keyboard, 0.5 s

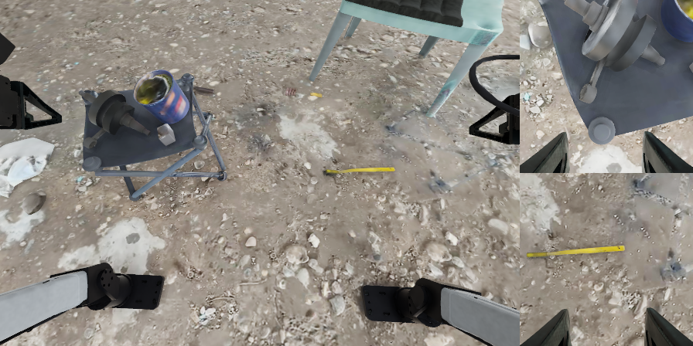R 385 259 212, 0 88 47, 100 -2 2, 47. L -378 258 235, 1 88 47, 100 -1 1, 48. Camera 573, 0 90 45, 100 0 0

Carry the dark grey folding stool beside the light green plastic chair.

R> a61 f16 w23 i4 q4 j10 x21 L> a21 f15 w11 i6 q10 l8 x12
